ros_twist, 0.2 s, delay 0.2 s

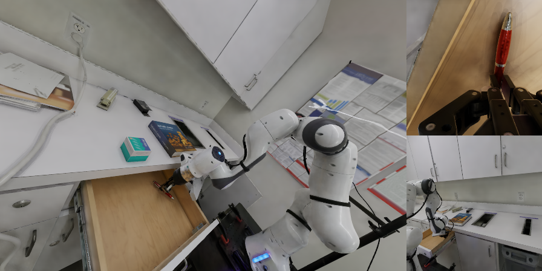R 479 248 -132, 27 2 -96, -47 88 -11, 12. Camera 241 692 356, 46 -84 -29, -59 -53 60

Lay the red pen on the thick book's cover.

twist: {linear: {x: -0.080, y: -0.018, z: 0.263}, angular: {x: -0.01, y: -0.02, z: 0.00}}
gripper: {position: 0.000}
